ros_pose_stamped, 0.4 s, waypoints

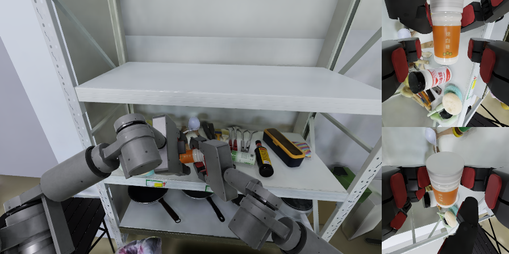R 768 -23 114, 85 31 -44, -39 -19 -90, 37. L 752 26 119, 66 -22 -72, -74 -6 -67, 106. Base. Camera 130 0 623, 87 0 -50, 0 -100 1
right_pose: {position: {x: 0.7677, y: -0.0232, z: 0.1144}, orientation: {x: -0.705, y: 0.470, z: -0.314, w: 0.427}}
right_gripper: {position: 0.0366}
left_pose: {position: {x: 0.7525, y: 0.0259, z: 0.1189}, orientation: {x: -0.646, y: 0.664, z: -0.333, w: 0.174}}
left_gripper: {position: 0.1060}
base: {forward: 0.0000, left: 0.0000, turn_left: 0.000}

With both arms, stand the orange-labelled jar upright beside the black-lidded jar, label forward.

right_pose: {position: {x: 0.7664, y: -0.0206, z: 0.1147}, orientation: {x: -0.706, y: 0.470, z: -0.315, w: 0.427}}
right_gripper: {position: 0.0258}
left_pose: {position: {x: 0.7598, y: 0.0231, z: 0.1090}, orientation: {x: -0.645, y: 0.666, z: -0.333, w: 0.174}}
left_gripper: {position: 0.0684}
